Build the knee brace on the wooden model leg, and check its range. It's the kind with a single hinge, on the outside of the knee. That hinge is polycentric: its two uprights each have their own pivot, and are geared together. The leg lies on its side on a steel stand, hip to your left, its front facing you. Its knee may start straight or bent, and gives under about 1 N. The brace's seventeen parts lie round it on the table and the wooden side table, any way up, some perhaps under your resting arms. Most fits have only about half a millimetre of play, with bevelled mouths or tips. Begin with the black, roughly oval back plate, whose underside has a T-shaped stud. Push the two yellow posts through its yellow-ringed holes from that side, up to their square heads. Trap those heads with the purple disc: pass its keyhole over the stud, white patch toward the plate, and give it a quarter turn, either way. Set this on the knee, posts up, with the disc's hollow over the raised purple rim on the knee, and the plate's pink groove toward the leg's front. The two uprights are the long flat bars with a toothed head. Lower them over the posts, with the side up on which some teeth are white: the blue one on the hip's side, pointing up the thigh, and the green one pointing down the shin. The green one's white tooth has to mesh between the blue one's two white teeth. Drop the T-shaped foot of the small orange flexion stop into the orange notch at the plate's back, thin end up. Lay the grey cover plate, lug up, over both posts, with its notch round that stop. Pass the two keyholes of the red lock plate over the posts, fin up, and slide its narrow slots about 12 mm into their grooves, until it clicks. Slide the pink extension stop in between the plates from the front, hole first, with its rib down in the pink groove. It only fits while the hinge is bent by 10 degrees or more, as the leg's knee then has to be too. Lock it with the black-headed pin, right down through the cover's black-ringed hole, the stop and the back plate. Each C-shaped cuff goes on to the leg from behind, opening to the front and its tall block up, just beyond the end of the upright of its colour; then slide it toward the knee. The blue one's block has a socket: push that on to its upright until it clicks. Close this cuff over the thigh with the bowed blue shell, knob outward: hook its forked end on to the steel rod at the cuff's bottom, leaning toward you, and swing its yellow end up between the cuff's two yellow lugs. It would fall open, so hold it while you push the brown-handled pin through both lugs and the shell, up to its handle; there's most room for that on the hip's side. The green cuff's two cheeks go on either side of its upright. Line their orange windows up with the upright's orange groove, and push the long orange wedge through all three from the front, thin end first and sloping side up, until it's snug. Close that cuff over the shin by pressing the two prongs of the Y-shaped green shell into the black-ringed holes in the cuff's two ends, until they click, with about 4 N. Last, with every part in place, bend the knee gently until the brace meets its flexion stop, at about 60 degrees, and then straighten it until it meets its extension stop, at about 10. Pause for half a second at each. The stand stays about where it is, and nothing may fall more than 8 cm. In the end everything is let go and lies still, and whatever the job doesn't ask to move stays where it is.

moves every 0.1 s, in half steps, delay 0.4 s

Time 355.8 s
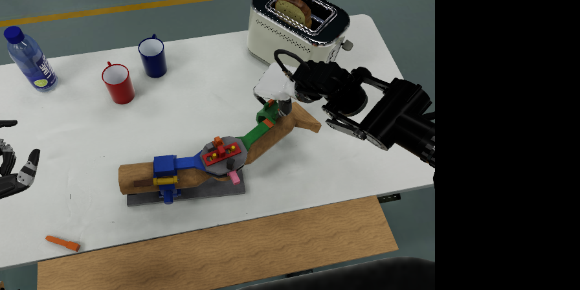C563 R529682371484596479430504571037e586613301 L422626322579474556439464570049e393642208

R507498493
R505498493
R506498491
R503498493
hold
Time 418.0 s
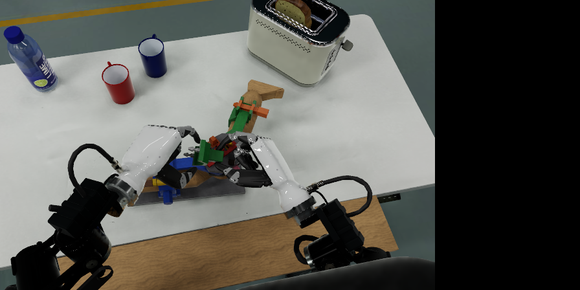C563 R499651326403477504512466593018e597667256 L487655329576563513513465593044e406656245

R559542523489508492490e522490468 L448484494506490481500
R534534513491504496490 L469494494502494488500
R531534518494504497490 L468496496502494488500
R540542528493504497490 L462486495503492482500
R547552533489506494490 L452488495503490482500
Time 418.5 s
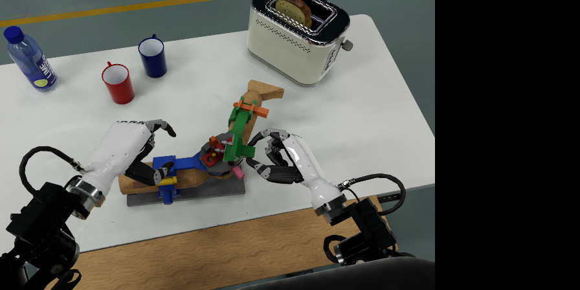C563 R514655329402481511516472595018e605663251 L475648328582554520504460592044e401654237

R531534520493504495490 L471492494502494488500
R529534520494504497490 L470494496502494488500
R537544529493506497490 L462486495505492483500
R542554534491508494490 L452488495506490481500
R526532521494504497490 L468496496502494488500
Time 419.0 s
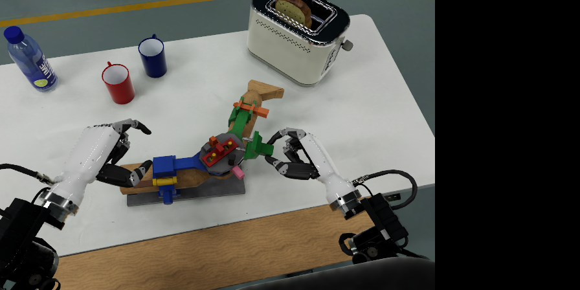C563 R523664335402485516519477595018e608661249 L466645327586543526493457590044e399654228

R526532523494504497490 L468496496502492488500
R532542533493504497490 L460486495505492483500
R536548535491506496490 L456488494503492482500
R524530525494504497490 L468494498502492490500
R514526521496504499490 L476496497502494490500e509510485
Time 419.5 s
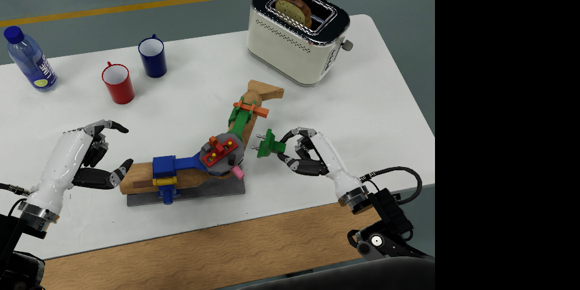C563 R531674341403489521522481596018e608660249 L457640326590528534481454587044e399655220

R514526523496504499490 L476494497502496488500
R512524521 L478496498502496490500
R509518518496502499490 L482496499501496492500
R507516516 L486496497501496494500
R506512511 L488496498501498496500
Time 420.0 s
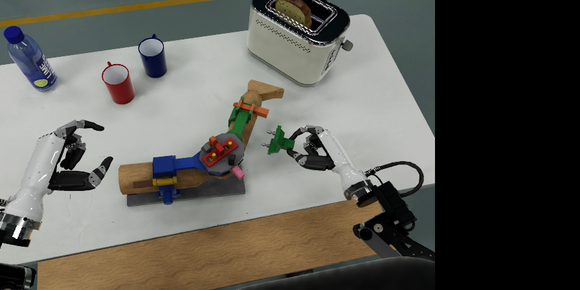C563 R538683348403493525526486596018e607661252 L449637325590516540471455584044e400657215

R504510509498502500490 L492496499501498496500
R504508509 L492500500501498496500
R504510509 L492500499
R503510507498502500490 L490498498501498496500
R503508507 L492498499
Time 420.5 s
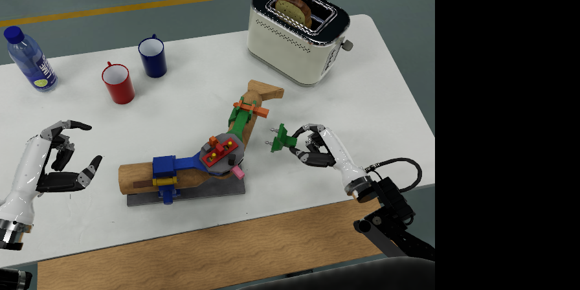C563 R540687351404494526527488595018e606661254 L445636325590511543466455583045e401657213

R501506504 L496500499
hold
hold
hold
R496522522494502499490 L480492498502496488500
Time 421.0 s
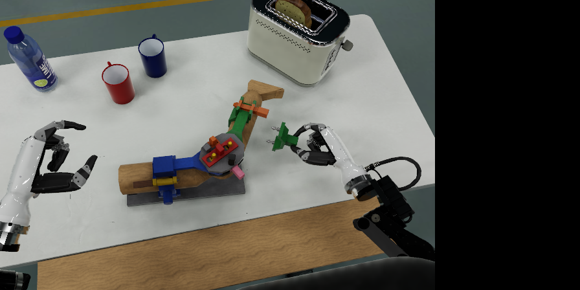C563 R541689353404495528528488595018e604662255 L444635324590509544465455582045e402658212

R496542542490506498490 L462484497506492481500
R494546552492508499490 L454484495506490481500
R492526533 L472492497502494488500
R471512525498502500490 L468492498505492487500
R461512525 L460484496506490481500
R458510527498502500490 L460486496503492482500
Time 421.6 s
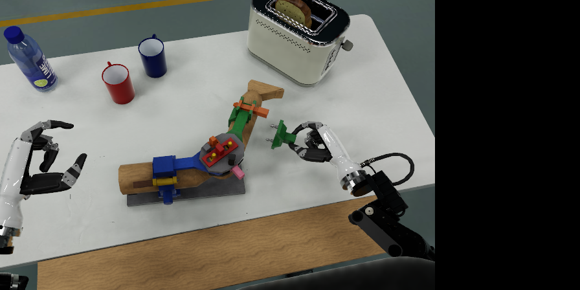C563 R541697360405498532532493595018e600663259 L437632324588498547456457579045e403659210

R472504519 L474490497504494491500
R486500510 L478494498503494493500
L478492496504496491500
L480494496502496490500
L484496499501496492500
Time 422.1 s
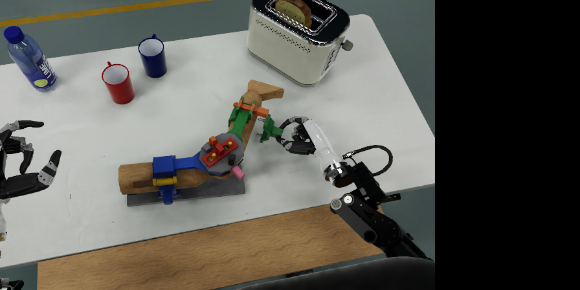C563 R533699365406499533533494594018e593665265 L429629323584485553446460574045e405661208

L486496499501498494500
L488496500501498494500
L490496498501498496500
L488496498503498496500
L490496498503498496500
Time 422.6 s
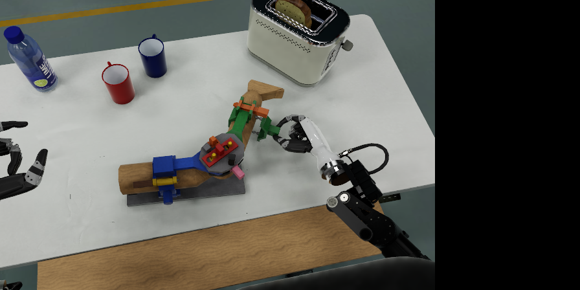C563 R533700366406499533533494594018e592665266 L424627322580478555441463571045e407662207

L494500501
L498500500
hold
hold
hold
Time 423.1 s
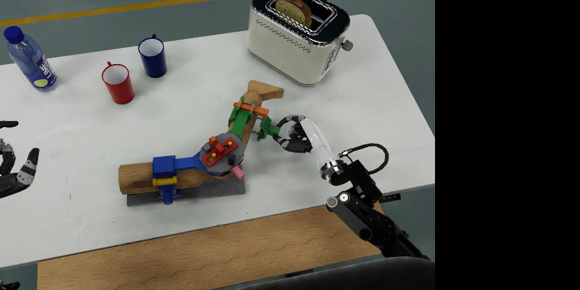C563 R533700366406499533533494594018e592665266 L422626322579475556439463570045e407663207

R496500501
R491500502498502498490
R489498502
R487494502
R489498502
R489498504
R489500504
R489498504
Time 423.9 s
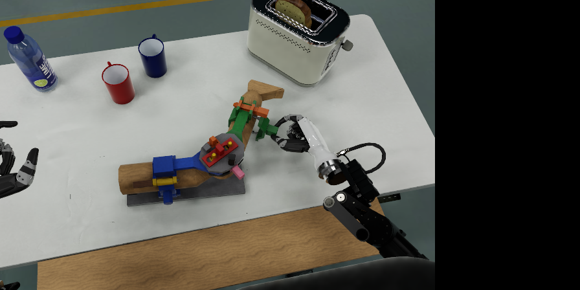C563 R531700366406500534534494594019e591665267 L422626322579474556439463570045e407663207

R489500504
R491500502
R489500502
R489500504
R489500504
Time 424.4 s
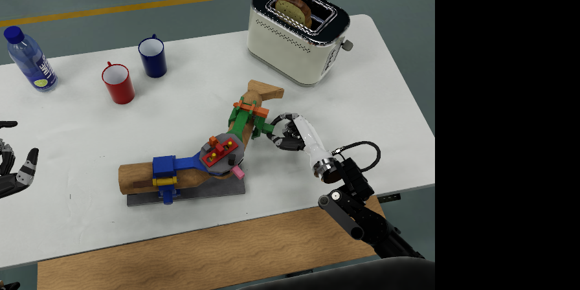C563 R529699367406500534534494594019e589666268 L421626322579474556439463570045e407663207

R489502502
R489502504
R491500502
R496500501
hold
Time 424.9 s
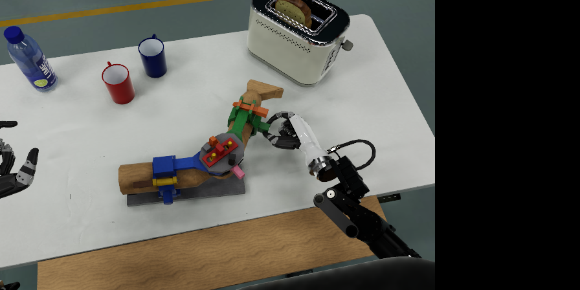C563 R527699368406500534534494594019e588666269 L421626322579474556439463570045e407663207

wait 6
R500500498
R503500496
R507500495
R509500496
R507500497
R504500499
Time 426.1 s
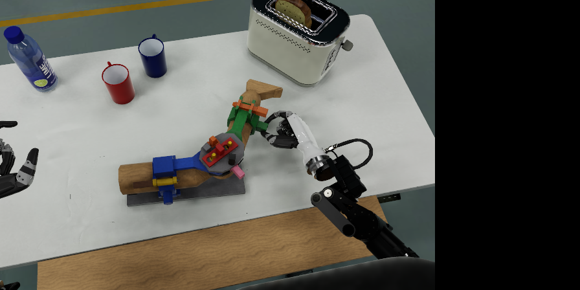C563 R526700368406500534534494594019e587666269 L421626322579474556439464570045e407663207

hold
hold
hold
hold
R500500500500500500520
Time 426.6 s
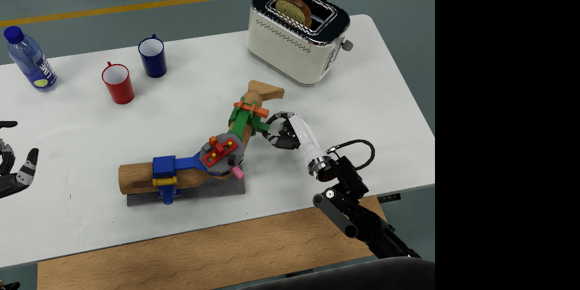C563 R527700368406500534534494594019e588666269 L421626322579474556439464570045e407663207

R500500500500500500520
R500500500500500500512
hold
hold
hold
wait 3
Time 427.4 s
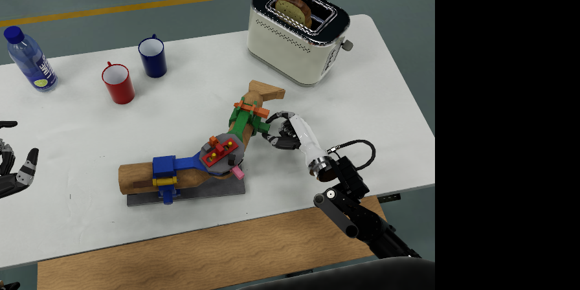C563 R527700368406500534534494594029e590665268 L421626322579474556439464570045e407663207

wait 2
R523478484503498496500
R544458470503496494500
R538456462506490481500
R512460456510482471500
R497458461514480470500
R496464467512482470500
R491466470512482470505
R491464474514482470505
R490468480514482470500
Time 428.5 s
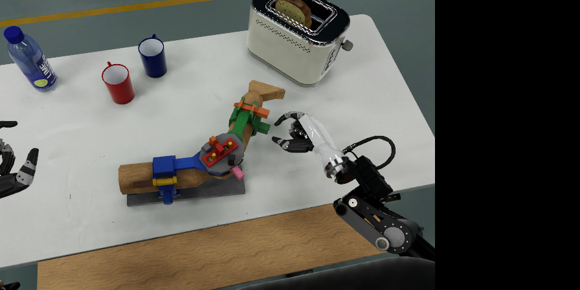C563 R531688358404514523520482596029e602660265 L421626322579474556439464570045e407663207

R489470484512480470500
R488470488512480470500
R489470492514482470500
R487474495515482472505
R484476499515482472505
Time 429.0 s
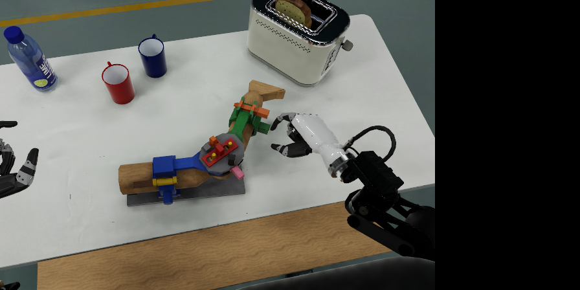C563 R527681351408539508496471596031e609652268 L421626322579474556439464570045e407663207

R483478503514480470505
R482478507514480470500
R482480511513482472500
R481484515513482472500
R478486518515480472500
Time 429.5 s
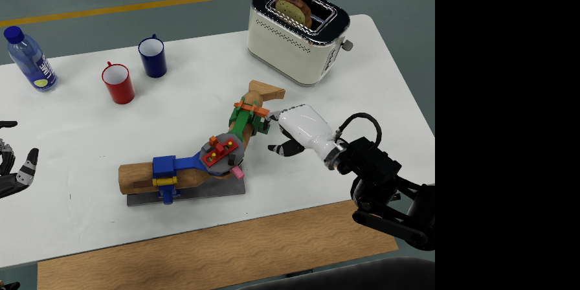C563 R524676349422562499471465589034e610645275 L421626322579474556439464570045e407663207

R476488522515480472500
R475490524513482472500
R472490527513482472500
R472494531513480472500
R471496535513480472500
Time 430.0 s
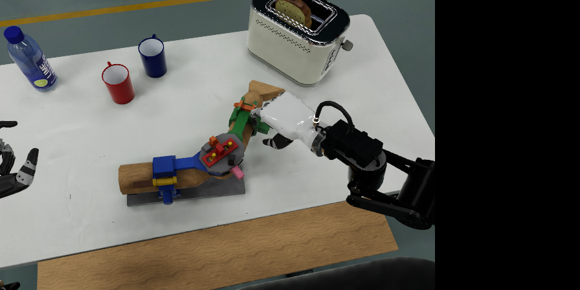C563 R519675352442581495446467577034e605638284 L421626322579474556439464570045e407663207

R472508540513482474500
R473518536512484478500
R477514524509488485500
R484514511503494496500
R491520504
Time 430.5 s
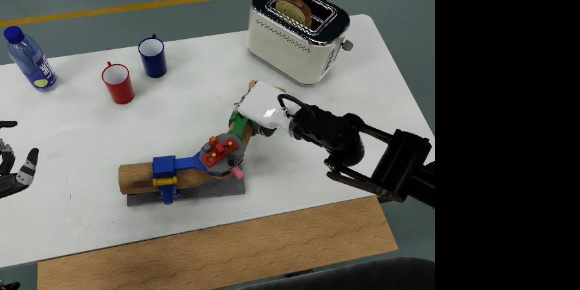C563 R515676358465593496427476564034e597633292 L421626322579474556439464570045e407663207

R496526499
R496524499e495494505
R498518500e495490505
R499502508
R499508504
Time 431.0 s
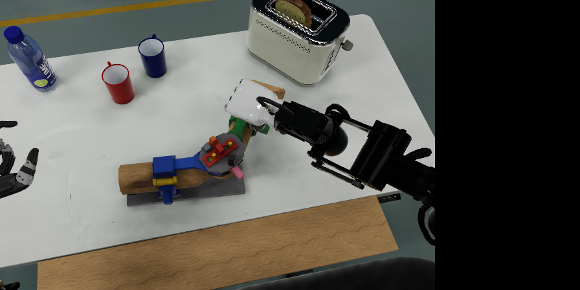C563 R511682363473596497421479558034e591632296 L421626322579474556439464570045e407663207

R498512502
R498514502
R500510502
R500504500502500498494e497490504
R500502500502500498494e499488504
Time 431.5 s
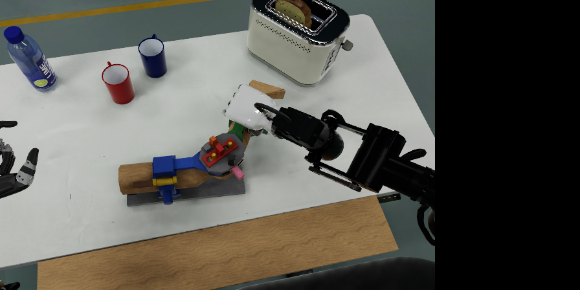C563 R510686362473596497421479558034e590632296 L421626322579474556439464570045e407663207

R499492506
R499496504
hold
hold
hold
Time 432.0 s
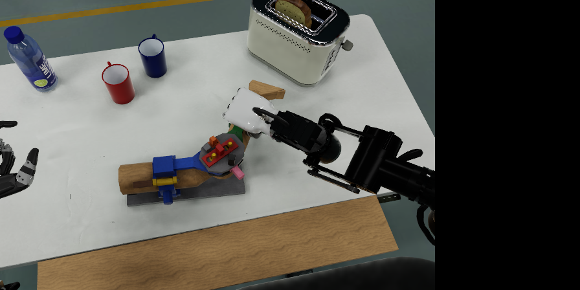C563 R510687362473596498421479558033e589631297 L421626322579474556439464570045e407663207

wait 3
R496498501
R491500504500498500500
R489500504500496500500
R489500502500494500500
R489500502
R487498504500496500500
R488498500
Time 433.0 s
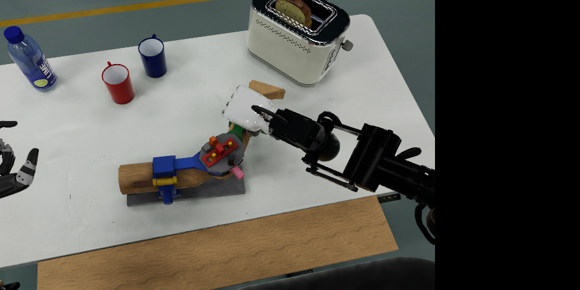C563 R509687364474596498421479557033e588631297 L421626322579474556439464570045e407663207

R490496498
R500500500500500500500
hold
hold
hold
